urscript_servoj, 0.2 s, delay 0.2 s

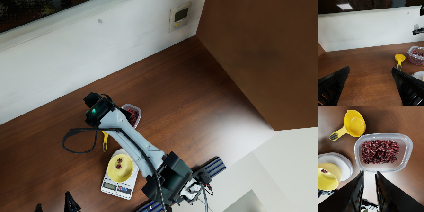R joints 20 120 110 -79 0 -15, 387 -105 132, 1 1 -100, 58 -81 0, 22. L joints -4 1 1 -6 2 6, 242 228 175, 99 -8 -11, -9 -99 -9, 96. Camera 229 -204 718, 26 -14 -95, -48 -88 0
servoj([0.3463, 2.0989, 1.9152, -1.3786, -0.0006, -0.2684]) # right
rq_move(197) # right
servoj([-0.0632, 0.0097, 0.0194, -0.1089, 0.0286, 0.1116]) # left
rq_move(0) # left

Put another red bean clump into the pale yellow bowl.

servoj([0.3104, 2.1771, 1.9618, -1.3768, 0.0044, -0.3341]) # right
rq_move(200) # right
